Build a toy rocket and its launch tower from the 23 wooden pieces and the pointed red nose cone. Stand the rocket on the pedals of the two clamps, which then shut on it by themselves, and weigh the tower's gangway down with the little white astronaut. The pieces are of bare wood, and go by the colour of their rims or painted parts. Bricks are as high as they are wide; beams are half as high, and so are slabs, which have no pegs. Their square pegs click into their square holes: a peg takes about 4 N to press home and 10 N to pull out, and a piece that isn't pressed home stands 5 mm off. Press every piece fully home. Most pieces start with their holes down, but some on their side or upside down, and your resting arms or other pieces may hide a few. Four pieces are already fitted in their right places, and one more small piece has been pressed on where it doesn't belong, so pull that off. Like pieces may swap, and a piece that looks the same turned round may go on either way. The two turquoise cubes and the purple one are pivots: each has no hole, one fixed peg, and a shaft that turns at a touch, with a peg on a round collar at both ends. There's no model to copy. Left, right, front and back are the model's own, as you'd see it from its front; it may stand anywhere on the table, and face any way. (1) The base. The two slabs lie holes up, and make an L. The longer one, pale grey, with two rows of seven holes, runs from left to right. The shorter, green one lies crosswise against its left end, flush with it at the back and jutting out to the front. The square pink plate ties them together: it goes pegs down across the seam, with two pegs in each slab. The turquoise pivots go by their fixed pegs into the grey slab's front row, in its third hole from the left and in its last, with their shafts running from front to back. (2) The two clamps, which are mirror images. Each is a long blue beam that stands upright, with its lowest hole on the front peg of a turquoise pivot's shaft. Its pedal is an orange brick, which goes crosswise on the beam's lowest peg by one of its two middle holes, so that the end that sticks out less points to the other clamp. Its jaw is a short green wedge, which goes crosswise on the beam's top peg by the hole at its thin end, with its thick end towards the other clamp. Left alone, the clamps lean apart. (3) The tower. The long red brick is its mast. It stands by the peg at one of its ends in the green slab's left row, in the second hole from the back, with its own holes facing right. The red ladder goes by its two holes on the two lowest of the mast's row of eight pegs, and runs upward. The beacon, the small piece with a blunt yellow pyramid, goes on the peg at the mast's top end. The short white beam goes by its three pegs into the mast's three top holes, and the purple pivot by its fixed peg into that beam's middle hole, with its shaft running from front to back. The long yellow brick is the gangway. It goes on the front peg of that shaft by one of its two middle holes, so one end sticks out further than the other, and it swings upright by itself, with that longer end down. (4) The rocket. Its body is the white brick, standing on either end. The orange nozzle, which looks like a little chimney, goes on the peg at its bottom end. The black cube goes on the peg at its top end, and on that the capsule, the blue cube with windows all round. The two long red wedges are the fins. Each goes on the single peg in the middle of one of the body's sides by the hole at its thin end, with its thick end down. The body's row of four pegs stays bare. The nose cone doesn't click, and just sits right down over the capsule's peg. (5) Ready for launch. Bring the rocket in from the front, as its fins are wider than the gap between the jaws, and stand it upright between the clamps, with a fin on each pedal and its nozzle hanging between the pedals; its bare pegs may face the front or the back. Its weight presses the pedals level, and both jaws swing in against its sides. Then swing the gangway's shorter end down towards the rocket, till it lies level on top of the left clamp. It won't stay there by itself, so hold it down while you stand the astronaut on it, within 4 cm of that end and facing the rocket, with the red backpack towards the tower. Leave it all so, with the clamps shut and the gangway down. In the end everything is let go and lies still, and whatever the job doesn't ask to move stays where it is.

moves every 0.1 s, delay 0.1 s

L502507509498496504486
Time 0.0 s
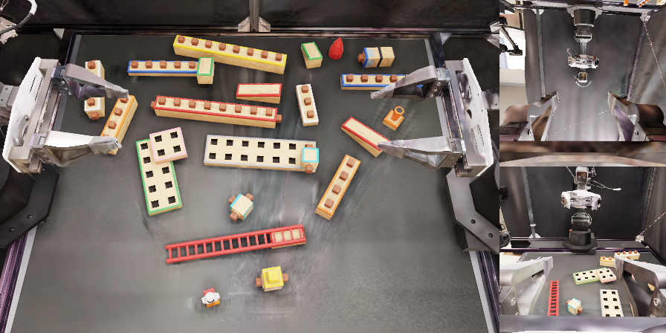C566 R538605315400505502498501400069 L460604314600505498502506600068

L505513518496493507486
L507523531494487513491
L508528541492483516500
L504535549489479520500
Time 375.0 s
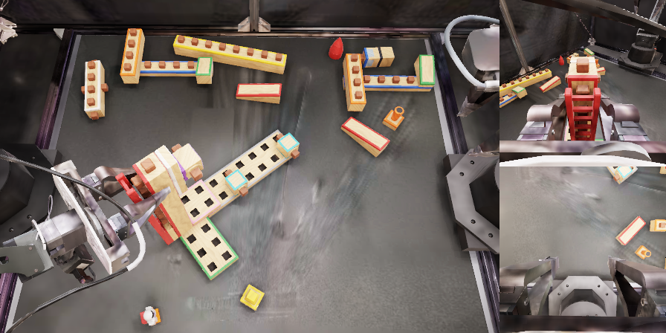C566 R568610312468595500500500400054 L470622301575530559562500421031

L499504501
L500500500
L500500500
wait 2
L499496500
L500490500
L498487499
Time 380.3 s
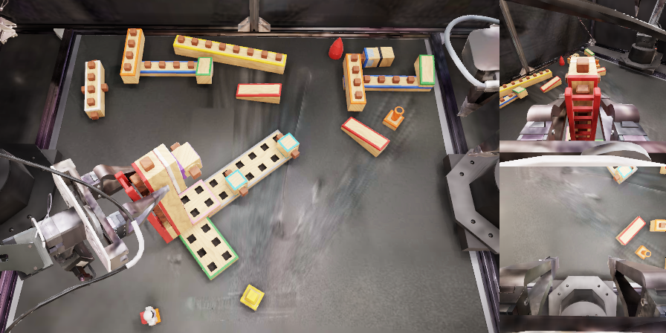C566 R568610312468595500500500400054 L469622302575530559561500421031

L500503500
hold
hold
hold
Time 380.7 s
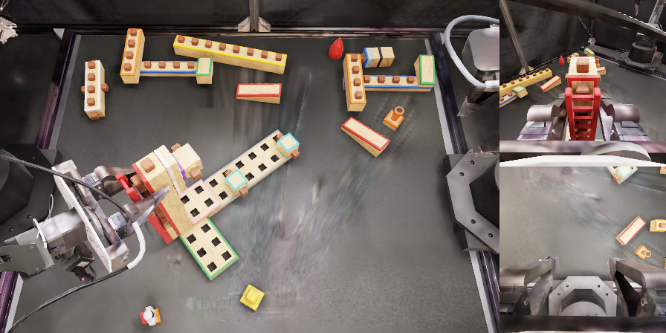C566 R568610312468595500500500400054 L469623302575530559561500421031

hold
L500503499
L499505499500500501490
L499507500
L498508500500500502490
L498509499
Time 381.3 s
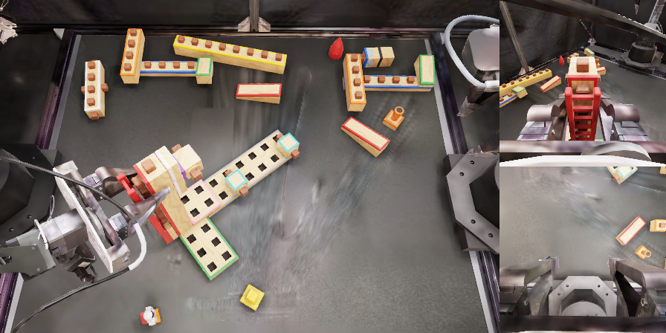C566 R568610312468595500500500400054 L469624302576529559561500421031

L498511500
L498511500500500503490
L497511500499499503490
L496511500499499504490
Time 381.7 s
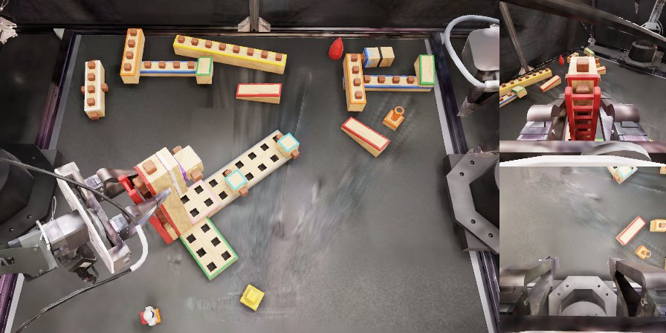C566 R568610312468595500500500400054 L469625302576529559561501421031

L496512500500500504490
L496514500499500504490
L500500500500500500490
hold
hold
L499503499
L500502499
hold
L500501500
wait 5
L500500500500500500523
L500500500500500500523
L500501500500500500519
hold
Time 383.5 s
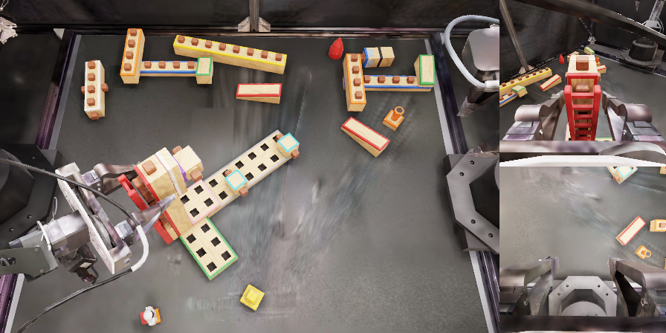C566 R568610312468595500500500400054 L469625302575530559561501421051

hold
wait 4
L491496493
L483492486
L469486474499500499500
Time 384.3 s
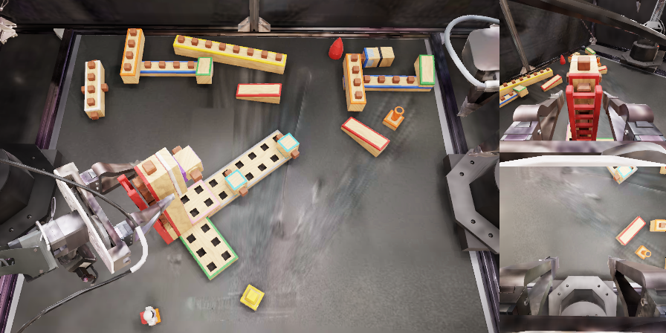C566 R568610312468595500500500400054 L468625302575529559562501421053

L460483466498500499500
L457487471486491496500
L458493481476483493500
L462500489470477492500
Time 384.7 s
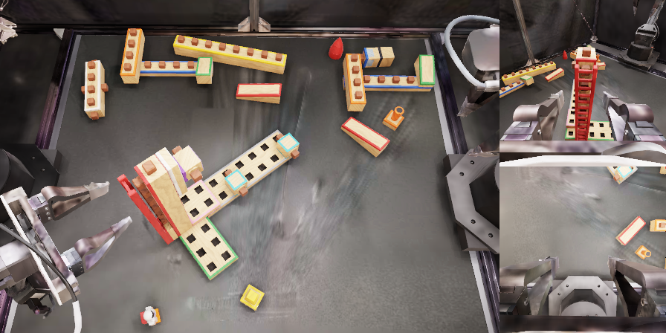C566 R568610312468595500500500400054 L455621292573532561566492425053

L463503491469475491500
L469508490469473492500
L474512488470472492500
L489517487471471491500
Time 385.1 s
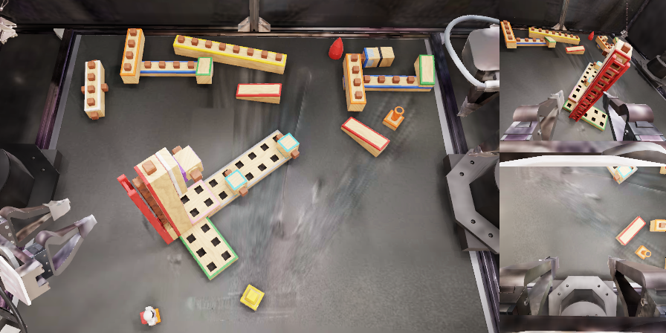C566 R568610312468595500500500400054 L442624290557549566582461459053

L500522487472471491500
L509524488473469491500
L511524486474468491500
L513523485475468490500
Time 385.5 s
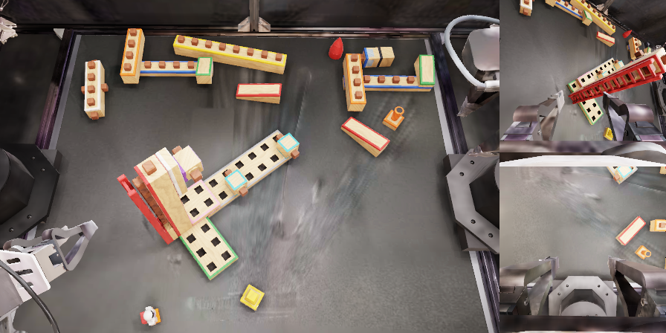C566 R568610312468595500500500400054 L442632286539565565583445506053

L515522485476468489500
L517521484477466489500
L518520484478466489500
L520519485479465489500
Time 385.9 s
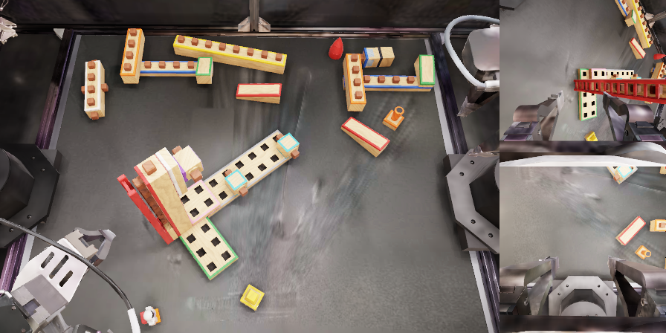C566 R568610312468595500500500400054 L446640282523578558563443553053

L521518484479465489500
L523517485480464490500
L524515486481463490500
L527514487482463490500
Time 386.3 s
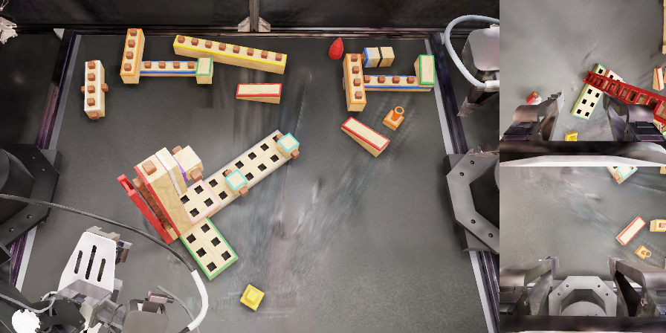C566 R568610312468595500500500400054 L454648277508589544518455587053

L529513487483463490500
L533512488483463491500
L537512488483462491500
L551514487483462492500
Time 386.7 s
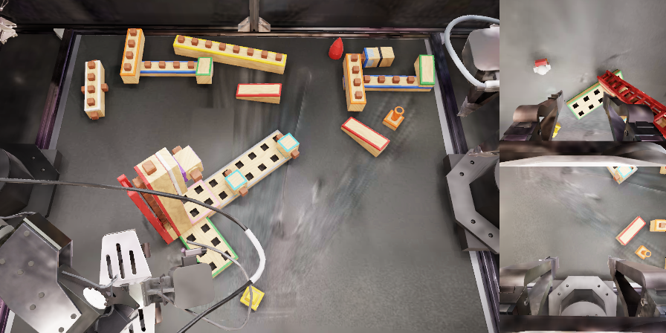C566 R568610312468595500500500400054 L462654274501595531477470592053

L564516485484462493500
L567519489485464494500
L566518493486466494500
L557515497487471494500
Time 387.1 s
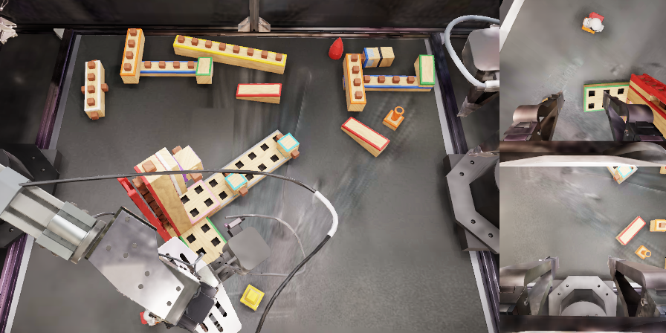C566 R568610312468595500500500400054 L482662270497599515435487575053

L550511498489476495500
L539507499491482496500
L532503499493486496500
L520496498495492496500
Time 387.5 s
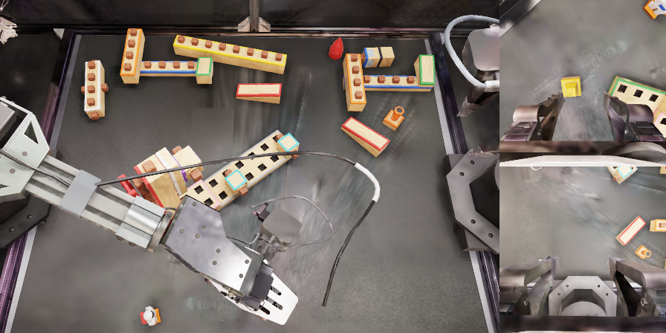C566 R568610312468595500500500400054 L497669271497600504416496554053

L512493498497497497500
L507491496498499497500
L507490496498499497500
L506490497498500497500
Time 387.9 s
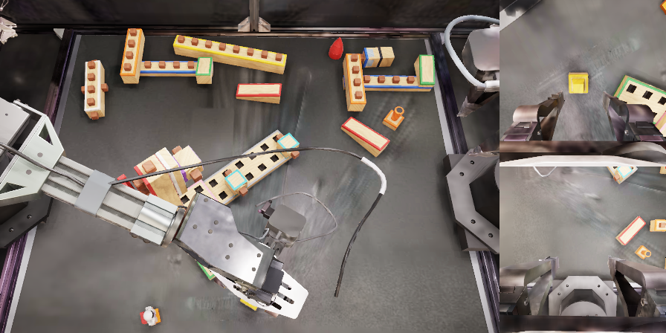C566 R568610312468595500500500400054 L500670271498600502413497550053

L506490497498500497500
L505491498498500498500
L504492499
L502494499
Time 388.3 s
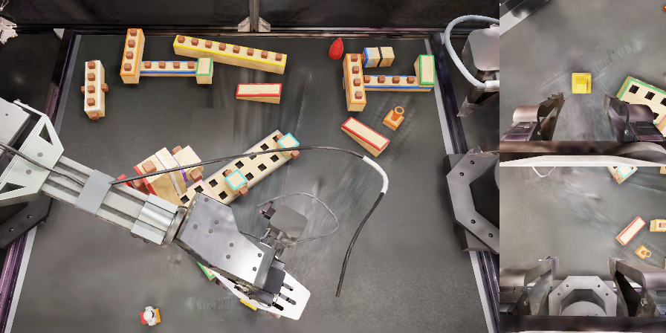C566 R568610312468595500500500400054 L501670270499600500413499550053

L502495500
L501495500
L501496500
L501497500
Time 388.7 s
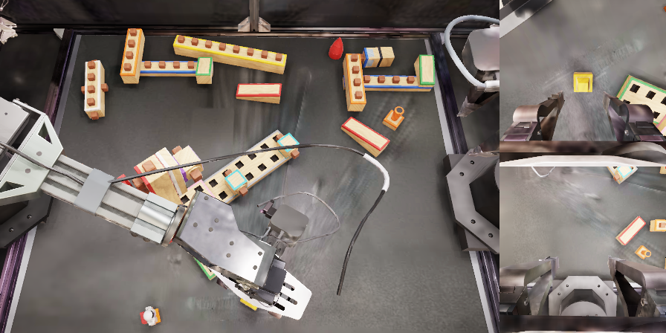C566 R568610312468595500500500400054 L501669270499600500413500550053

hold
hold
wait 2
L500508500500500499511
L500516500501500499511
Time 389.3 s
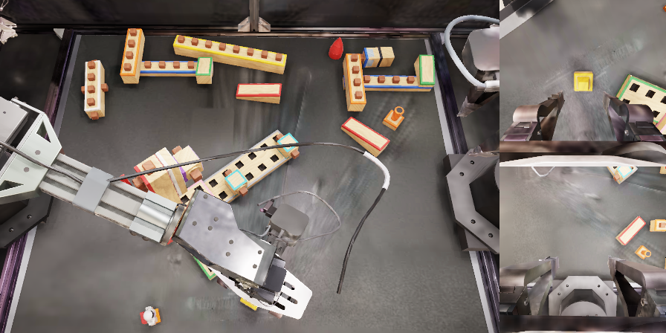C566 R568610312468595500500500400054 L501668270500600499413500550055

L498516500501500500506
L495519502
L494523501501500503500
L493525501501500503500
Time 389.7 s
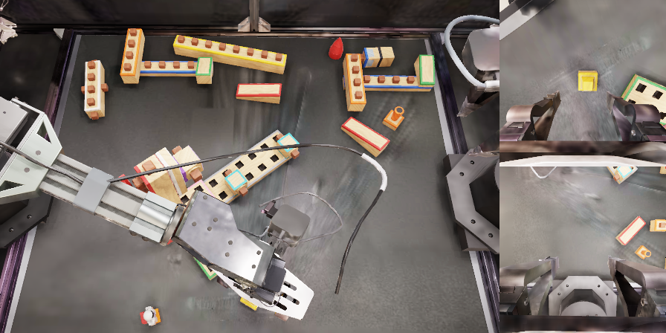C566 R568610312468595500500500400054 L503670270503600499413503550063

L493526502501500504500
L492524501501500504500
L492523502502500504500
L493523502502500503500
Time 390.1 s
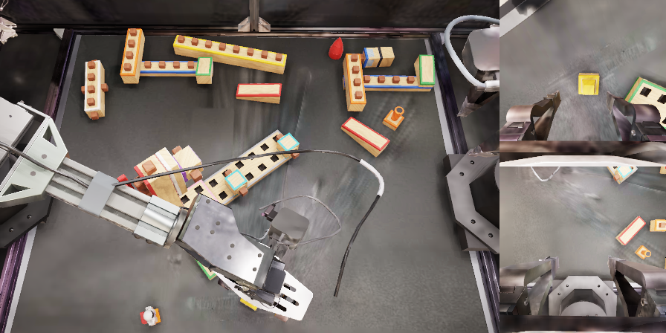C566 R568610312468595500500500400054 L503673269503600498413503550063

L492524502502500503500
L492522502501500503500
L492520501501500504500
L492517501501500504500
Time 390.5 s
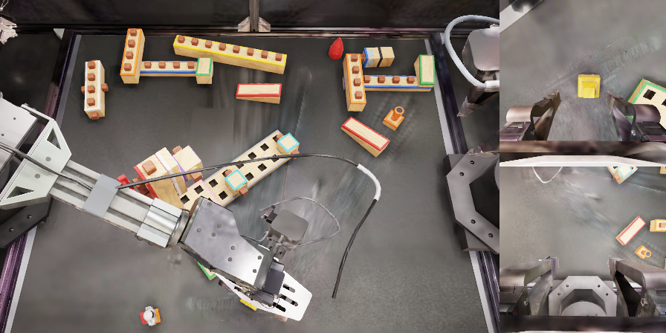C566 R568610312468595500500500400054 L503675269503600499413504550063

L493516502502500504500
L493514502502500503500
L494514502501500503500
L494513501
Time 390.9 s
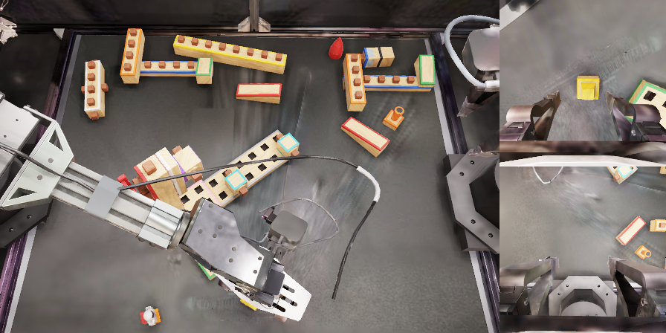C566 R568610312468595500500500400054 L503677270503600499413503550063

L494511501
L496507500
L497504501
L498502500
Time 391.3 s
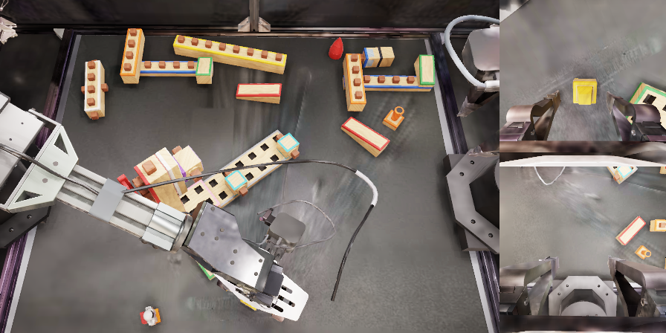C566 R568610312468595500500500400054 L501679270500600500413500550063

hold
hold
hold
L500500499500500500460
L500500500500500500460
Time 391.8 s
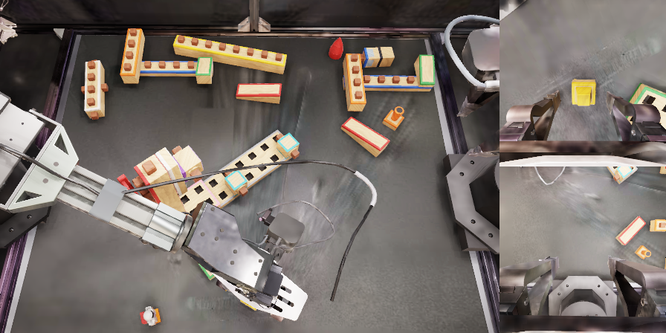C566 R568610312468595500500500400054 L501679270500600500413500550057

L500500500500500500460
L500500500500500500470
L500500500500500500470
L500500500500500500470
